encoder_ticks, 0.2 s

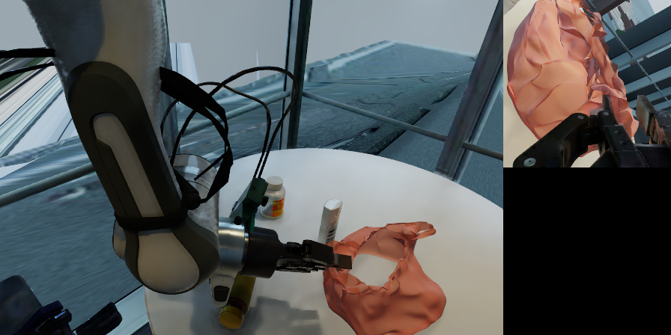R joints -6 23 -6 -143 -146 117 -61, 544 -242 117, 70 -68 -23, -26 -54 80, 30. Camera 143 -384 532, 66 55 -52, 66 -75 4
1975,2313,1977,418,385,3383,1349,30

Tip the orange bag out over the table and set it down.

1974,2274,1982,390,417,3420,1351,29
